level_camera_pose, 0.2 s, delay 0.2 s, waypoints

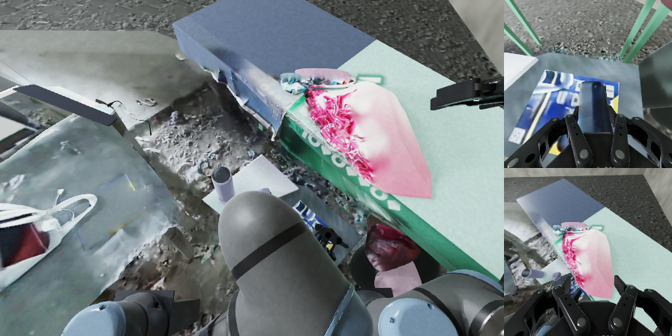R 369 324 301, -2 87 50, 100 1 2, 87. L 240 900 165, 30 86 42, 81 0 -59, 62. Camera 917, 0 89 46, 100 0 0
R592581325498587550600501502087 L560725291530586542581500441062

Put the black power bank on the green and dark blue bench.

L553703301530586542581500441022
